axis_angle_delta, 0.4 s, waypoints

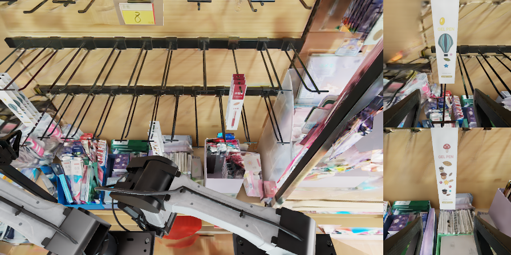R 288 144 317, 98 0 -20, 0 -100 0, 61. L 288 540 535, 98 0 -20, 0 -100 1, 62. Camera -82 -1 1051, 61 2 -79, 2 -100 -1

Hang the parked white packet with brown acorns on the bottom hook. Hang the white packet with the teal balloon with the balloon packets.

done
